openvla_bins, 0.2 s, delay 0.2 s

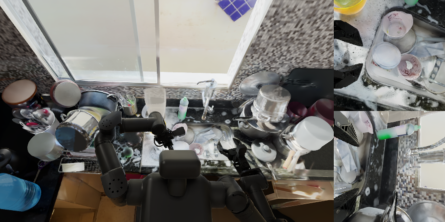R 389 181 1270, -19 -60 78, 98 -15 12, 95. L 29 239 1300, 21 40 89, 33 83 -45, 45. Camera 1413, 2 -53 -85

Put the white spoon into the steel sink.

128 128 128 128 128 128 254 106 128 130 140 129 135 74
